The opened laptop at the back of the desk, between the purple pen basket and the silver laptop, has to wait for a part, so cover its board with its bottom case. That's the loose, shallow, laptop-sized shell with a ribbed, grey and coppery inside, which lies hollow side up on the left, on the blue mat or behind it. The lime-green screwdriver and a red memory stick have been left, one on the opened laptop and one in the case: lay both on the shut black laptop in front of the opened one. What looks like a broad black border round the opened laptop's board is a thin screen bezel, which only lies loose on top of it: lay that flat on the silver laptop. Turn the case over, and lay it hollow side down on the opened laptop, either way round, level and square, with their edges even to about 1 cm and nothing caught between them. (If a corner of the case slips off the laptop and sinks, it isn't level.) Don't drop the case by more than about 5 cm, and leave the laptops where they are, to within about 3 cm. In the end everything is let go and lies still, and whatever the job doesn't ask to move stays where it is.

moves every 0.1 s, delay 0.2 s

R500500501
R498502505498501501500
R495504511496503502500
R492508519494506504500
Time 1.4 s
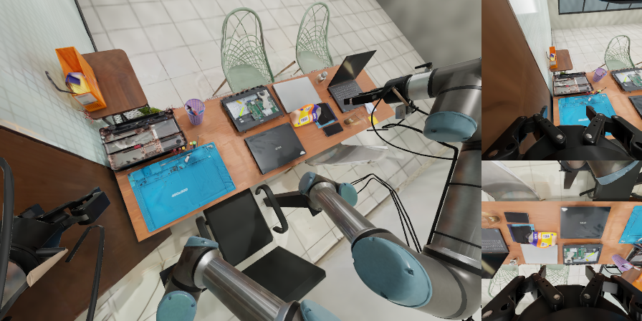C570 R632604352480589541411500455087 L432596254477584550593503537087

R487511528492508505500
R481516536489510506500
R474522543487512506500
R466529549485514506500
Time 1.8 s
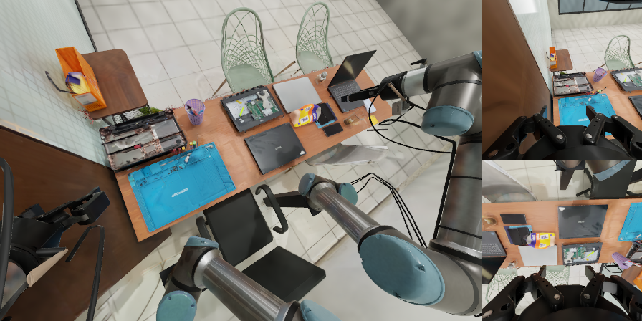C570 R631606356479590538409496459087 L432596254477584550593503537087

R457537554484517505500
R447546557482518504500
R436555558482520503500
R426565557481521501500
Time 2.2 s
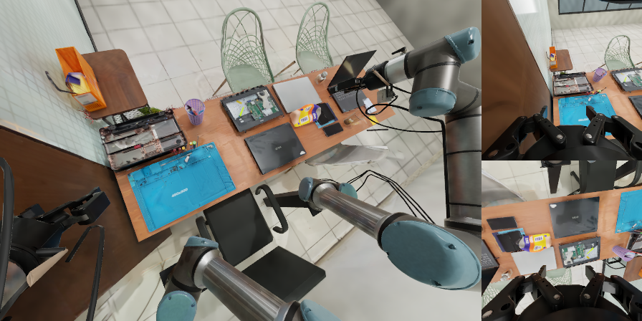C570 R623612367478593529405486471087 L432596254477584550593503537087

R416574553482522500500
R407583548482522498500
R426566534487517498500
R421572527488517496500
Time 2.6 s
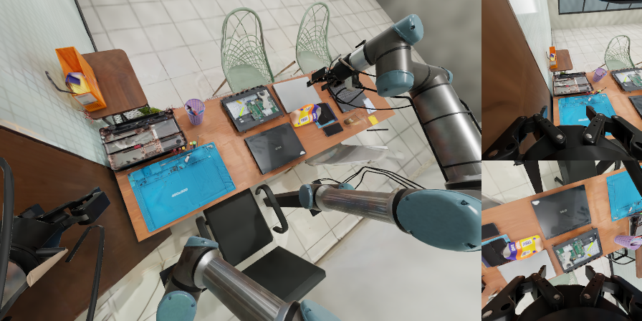C570 R607626380480596518402481490087 L432596254477584550593503537087

R417577520489517495500
R408587515489518494500
R426571510491514495500
R423576504492515494500
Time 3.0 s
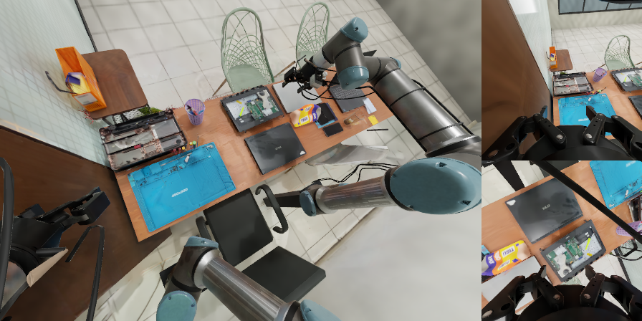C570 R588644388484598510402484507087 L432596254477584550593503537087

R423578497493515493500
R419584492494515493500
R420586486495515492500
R425582483496514493500
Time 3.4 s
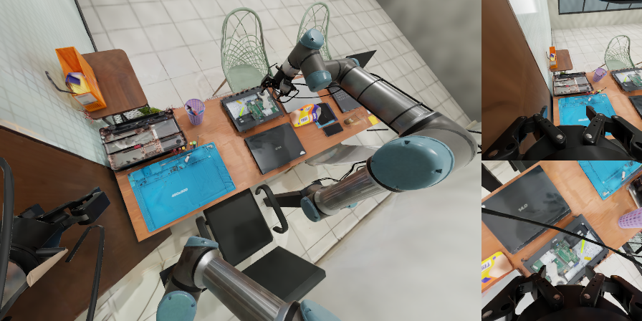C570 R569662390490599504403490520087 L432596254477584550593503537087

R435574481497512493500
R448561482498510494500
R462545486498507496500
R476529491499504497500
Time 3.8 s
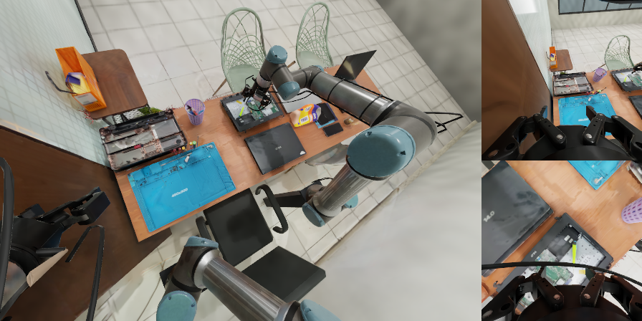C570 R551682386496600501405497532087 L432596254477584550593503537087

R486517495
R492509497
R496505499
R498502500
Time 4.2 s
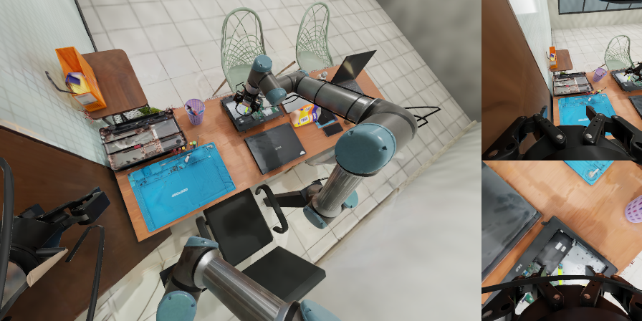C570 R544690384499600499407500536087 L432596254477584550593503537087

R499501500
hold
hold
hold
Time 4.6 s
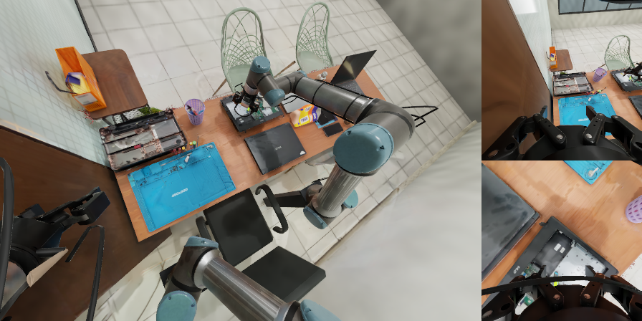C570 R543691383500600499407500536087 L432596254478584550593503537087

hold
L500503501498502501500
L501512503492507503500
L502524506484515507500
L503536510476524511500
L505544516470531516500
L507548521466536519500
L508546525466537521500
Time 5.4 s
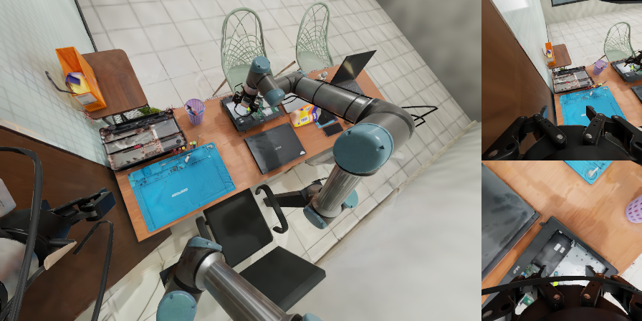C570 R543691383500600499407500536087 L433600255478588542596511526087

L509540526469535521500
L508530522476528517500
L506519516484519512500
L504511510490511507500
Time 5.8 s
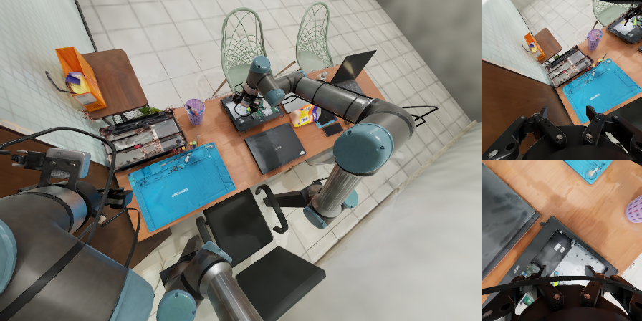C570 R543691383500600500407500536087 L434611261473593525595530492087

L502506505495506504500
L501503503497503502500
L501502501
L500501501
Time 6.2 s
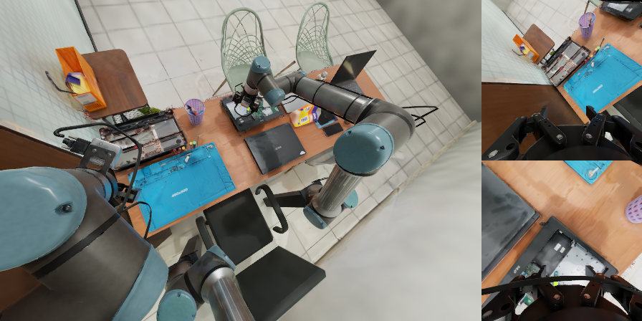C570 R543691383500600499407500536087 L436615264468593519591535477087

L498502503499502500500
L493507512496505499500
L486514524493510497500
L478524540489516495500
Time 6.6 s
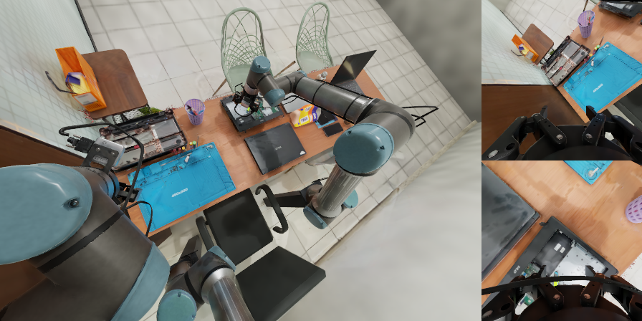C570 R543691383500600499407500536087 L436615264468593518590536475087

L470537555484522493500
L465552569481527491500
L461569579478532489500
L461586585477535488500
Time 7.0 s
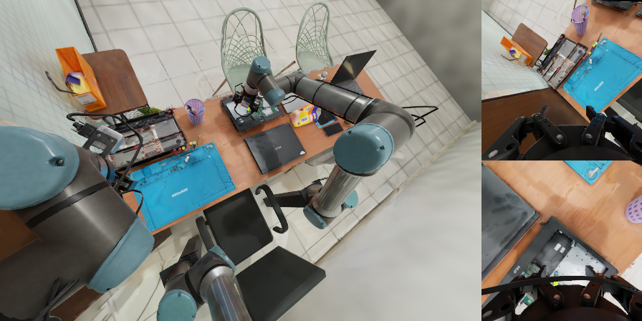C570 R543691383500600499407500536087 L431621273473595513587530462087

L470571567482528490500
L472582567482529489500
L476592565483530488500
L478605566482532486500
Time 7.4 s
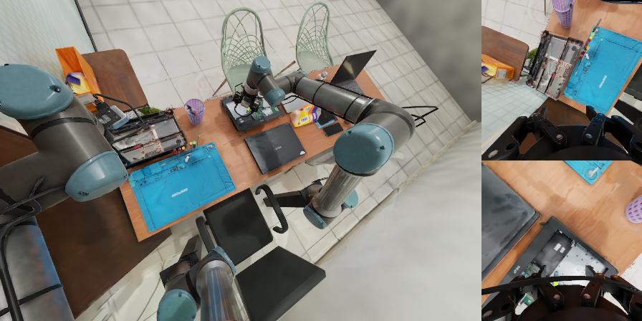C570 R543691383500600499407500536087 L423638291483599501576514436087

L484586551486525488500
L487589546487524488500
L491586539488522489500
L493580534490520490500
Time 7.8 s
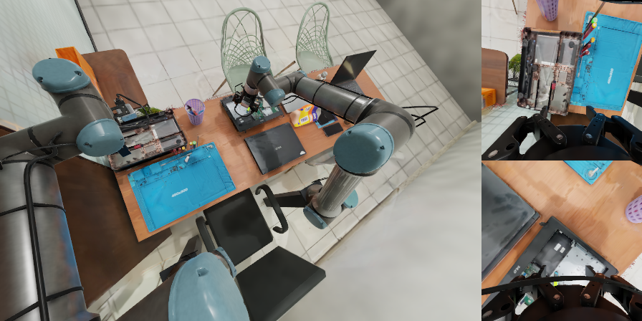C570 R543691383500600499407500536087 L417660306492599490558497419087

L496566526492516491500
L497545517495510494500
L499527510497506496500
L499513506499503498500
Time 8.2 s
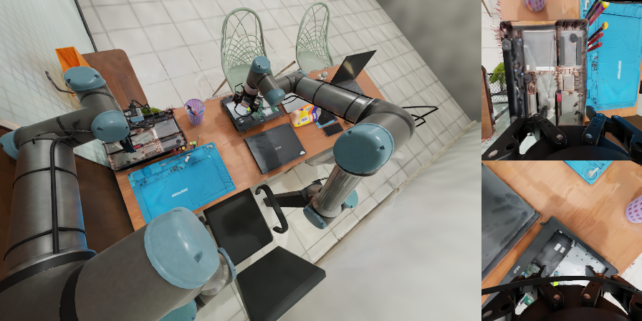C570 R543691383500600499407500536087 L416679314497598482543485411087

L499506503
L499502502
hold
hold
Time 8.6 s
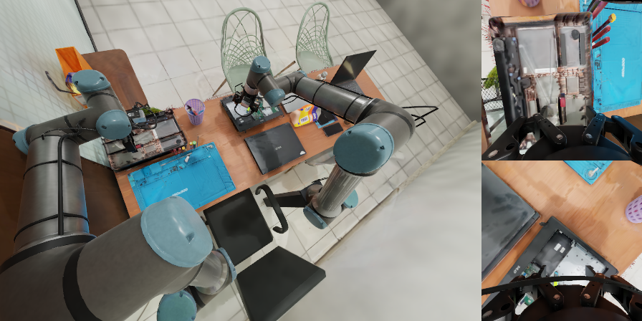C570 R543691383500600499407500536087 L416684316499598480539482410087

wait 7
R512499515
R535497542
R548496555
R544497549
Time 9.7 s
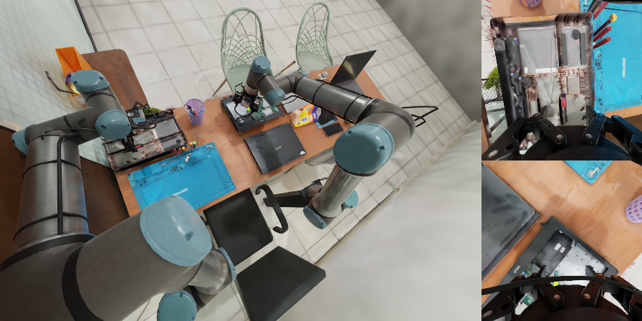C570 R543691383500600499407500536087 L415684316499598480539482410087

R532498535
R519499520
R510500510
R505500505
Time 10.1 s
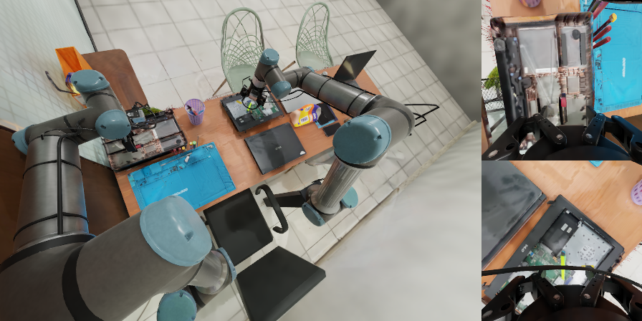C570 R554690395500600500407500536087 L415684316499598480539482410087

R503500502
hold
hold
hold
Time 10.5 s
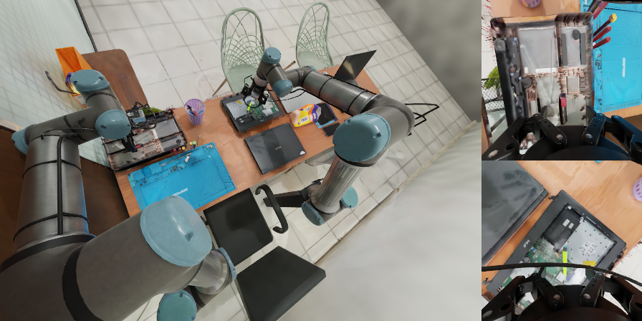C570 R555690397500600499407500536087 L415684316499598480539482410087

hold
hold
R499503498500500500460 L500503499500498500460
R499506497500500500460 L500506499500497501460
R498509496500499500460 L500508499500496501460
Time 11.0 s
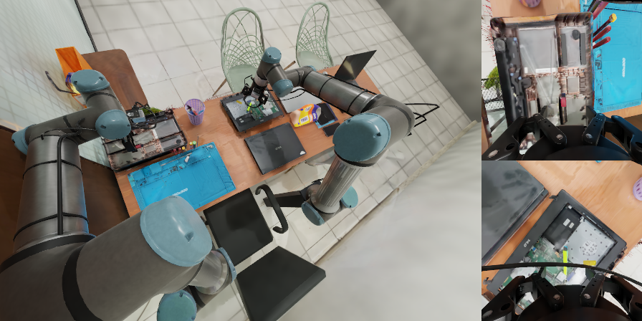C570 R556690397500600499407500536087 L416684316499598480539482410087

R498511495 L499510500500496501490
R498512495500499500466 L499510500500496501461
R499510496500499500480 L499510500500496501475
R499509496500499500493 L499510499500497501490
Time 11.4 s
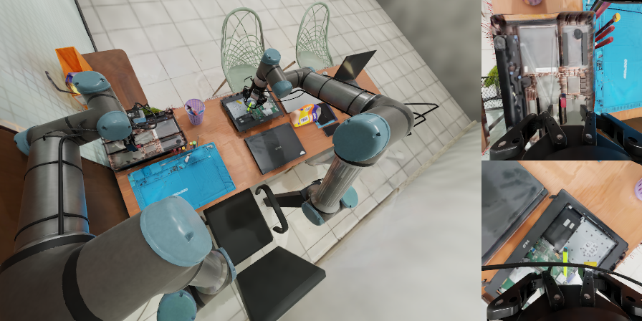C570 R555692397500600500407500536053 L416685316499598480542483411057

R500508497500499500493 L499510499500497501493
R500508497 L499510499
R500508498 L499509500
R499507498 L499509500
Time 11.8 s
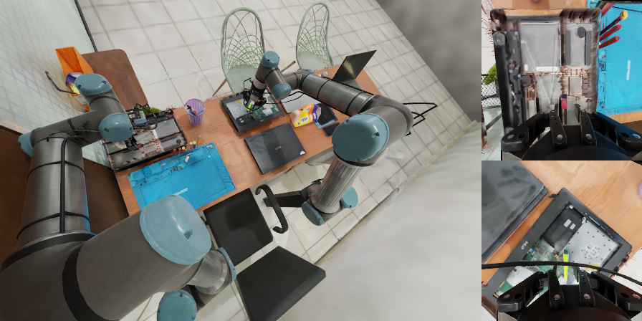C570 R555694396500600500406500535040 L416687316498598480544483412040

R499507498 L499508500
R499506498 L500508500500499500500
R499505499 L500506500
R500505499 L500506500
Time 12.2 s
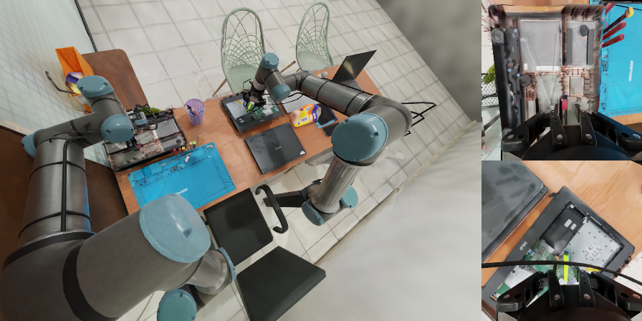C570 R555695396500600500406500535040 L415689316498598480545483412040

R500505499 L500506500
R500505499 L500506500
R500505499 L500506500
R500505499 L499506500
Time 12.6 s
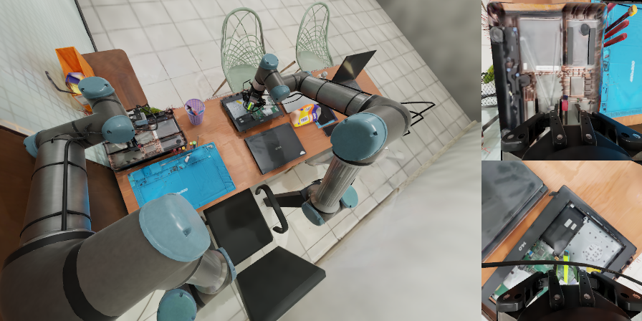C570 R555696395500600500406500535040 L415689316498598481546483413040

R500505499 L499506500
R500505499 L499507500
R500505500 L500507500
R500505500 L500507500
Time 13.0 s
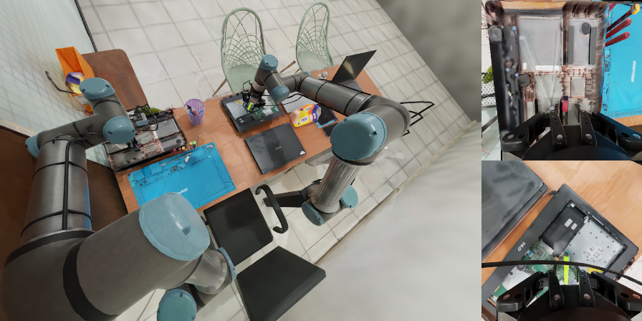C570 R555697395500600500406500535040 L415690316498598481546483413040

R500505500 L500506500
R500504499 L500505500
R500503499 L500504500
R500502499 L500504500
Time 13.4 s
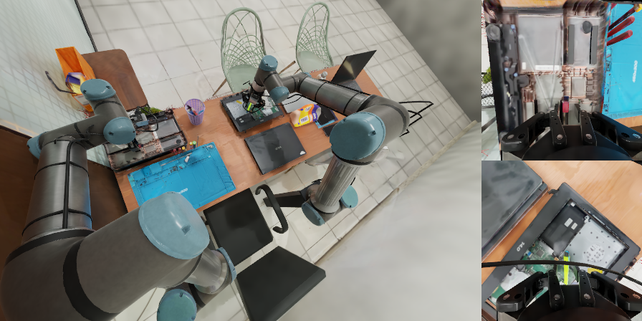C570 R555698395500600500406500535040 L415691316498598481546483413040

R500502499 L500503500
L500502500
hold
hold
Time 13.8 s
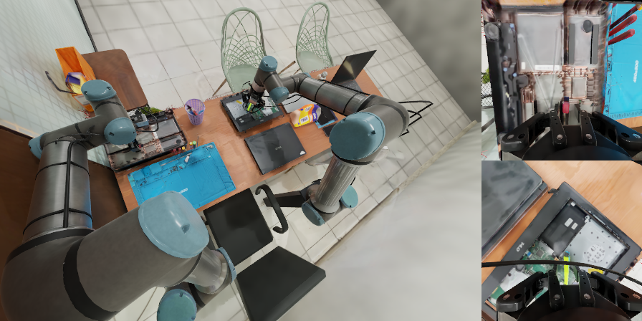C570 R555698395500600500406500535040 L415692316498598480546483413040

hold
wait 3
R500500501500500500460 L500500500500500500460
R500500501500500500460 L500500500500500500460
R500500501500500500460 L500500500500500500460
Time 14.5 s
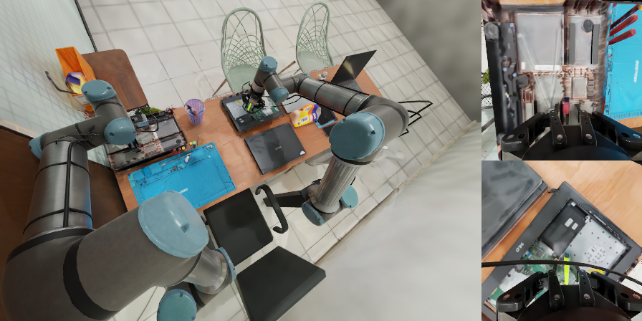C570 R555699395500600500406500535040 L415692316498598480546483413040

hold
R500500500500500500473 L500500500500500500467
R500500500500500500486 L500500500500500500483
R500500500500500500486 L500500500500500500486
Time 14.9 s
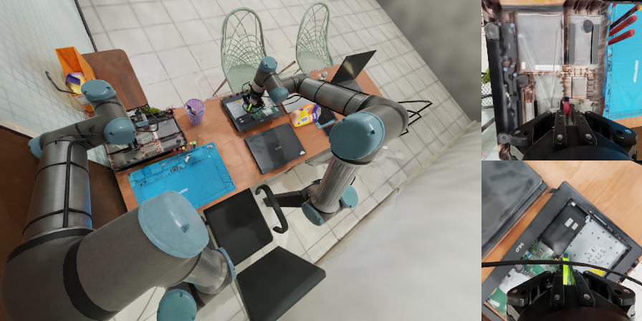C570 R555699395500600499406500535014 L415692316498598480546483413015

R500500500500500500486 L500500500500500500486
R503499498500502500490 L500500500500500500486
R511496495500507500490
R524492489500514500490
R539486481499523499490
R553481473499532499490
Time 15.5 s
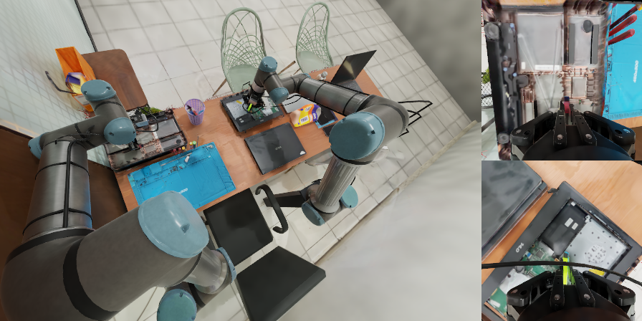C570 R556699395500600499407500536014 L415692316498598480546483413013

R565479463499540498490
R575478453499547498490
R581479444499552498490
R583482436499556498490
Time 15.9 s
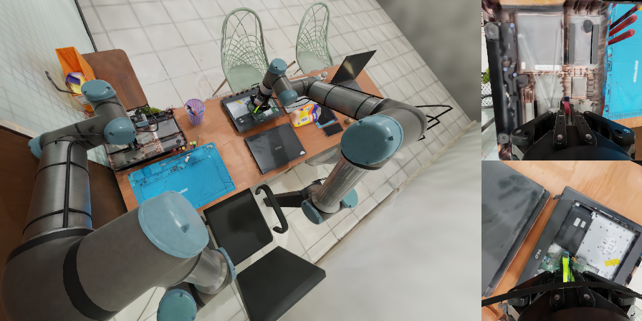C570 R567695389501600498418501557014 L415692316498598480546483413013

R583486430499557497490
R579491427500557497490
R572496426500555497490
R564500429500550497490
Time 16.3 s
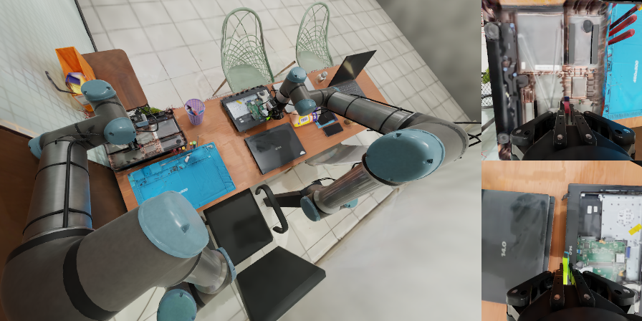C570 R584691377501600497446503584014 L415692316498598480546483413013

R554503435500545497490
R543504445500537498490
R531504459500527498490
R520503473500518499490
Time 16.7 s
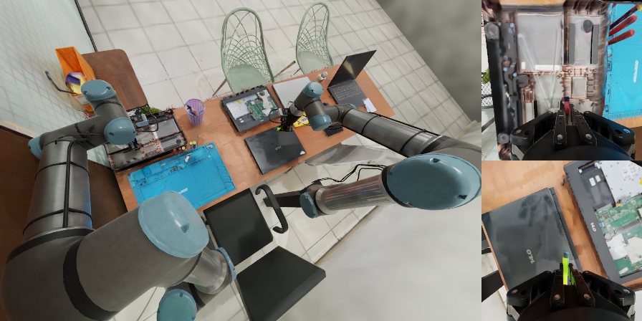C570 R602690358502600496492505600014 L415692316498598480546483413013

R511502484500510500490
R506501492500505500490
R503500496
R501500498
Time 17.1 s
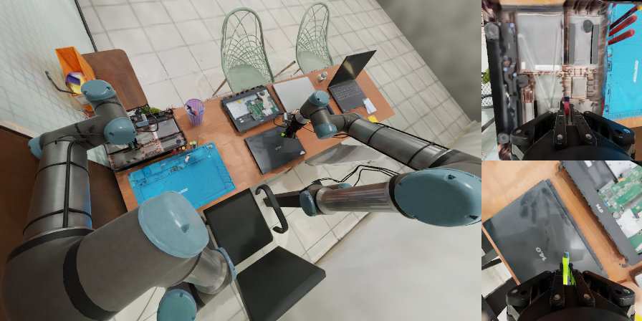C570 R608691351503600495509505599014 L415692316498598480546483413013

hold
R513503496501510500490
R540509489504529501490
R563516479506548502490
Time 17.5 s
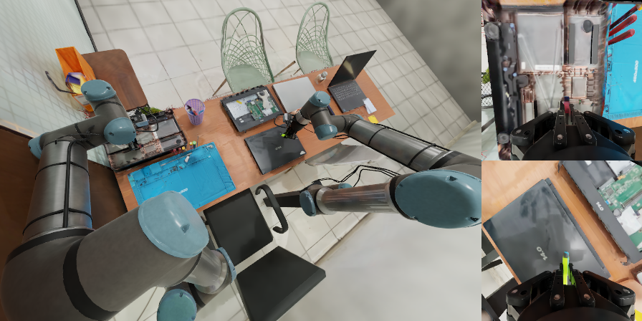C570 R609691350503600495511505599014 L415692316498598480546483413013

R568518476507553502490
R554515480505542501490
R535510486503528501490
R518506492502515500490
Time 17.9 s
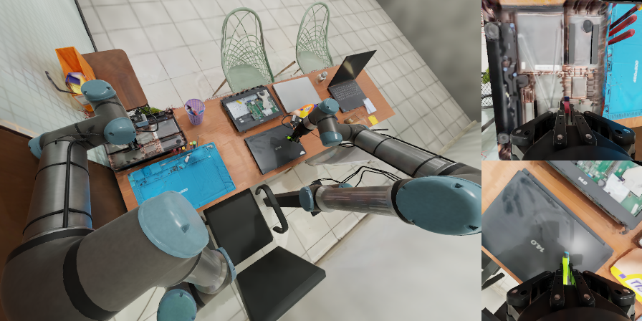C570 R621694346500600498541501591014 L415692316498598480546483413013

R509503496501508500490
R504501498500503500490
hold
hold
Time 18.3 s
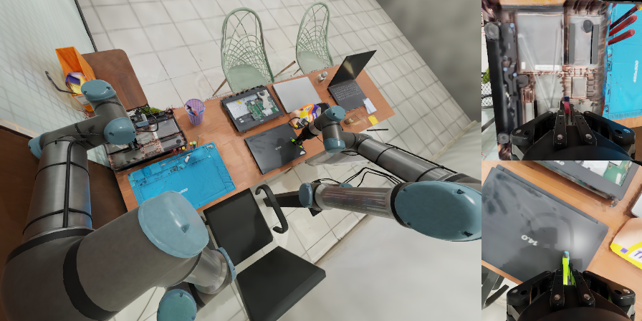C570 R627696343500600500557500582014 L415692316498598480546483413013

hold
hold
hold
hold
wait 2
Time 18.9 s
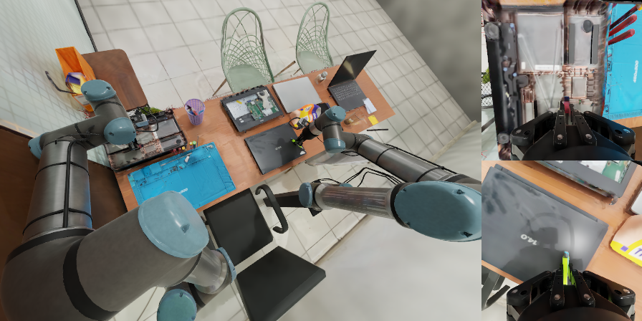C570 R628696343500600500558500582014 L415692316498598480546483413013

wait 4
L516487511502503501490
L557455534508510502490
L614413558516519503490
L606416554516518503490
L586432541513514502490
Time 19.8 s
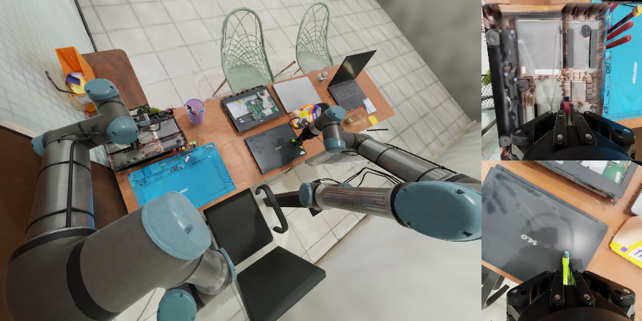C570 R628696343500600500557500582014 L420689318498598482543485411013

L615414539516518501490
L589433527512514501490
L620413526516519500490
L594431518513515500490
